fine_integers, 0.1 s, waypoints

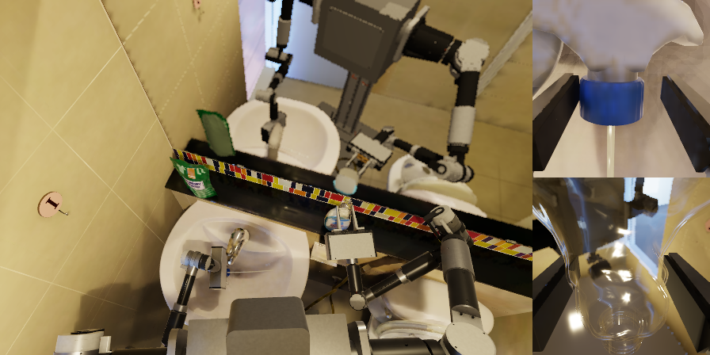R 443 -274 164, 97 3 22, -3 100 0, 42. L 334 169 -197, 12 -11 -99, 99 -3 12, 41. Camera 29 -2 1153, 49 -1 -87, -4 -100 -1
44292,-27411,16395,-206,13478,312,4189,33423,16938,-19650,21445,20743,130,4106

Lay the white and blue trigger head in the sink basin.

44293,-27399,16427,-239,13544,292,3518,33426,16898,-18705,21485,20612,-2,4040
